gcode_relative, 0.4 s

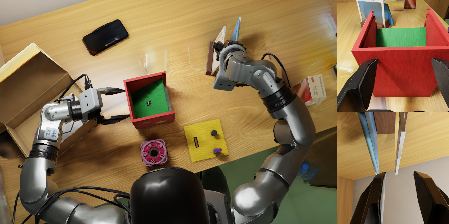R 394 -185 154, 59 -8 -80, 27 96 11, 28. L 294 97 119, 7 -96 -28, -100 -7 0, 59. Camera 97 10 942, 19 -3 -98, -15 -99 0

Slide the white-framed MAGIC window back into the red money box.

T1 G91 G1 X4.2 Y0.6 Z-16.6 A0.0 B0.0 C0.0 S29.1
T2 G91 G1 X0.0 Y0.0 Z0.0 A0.0 B0.0 C0.0 S60.1
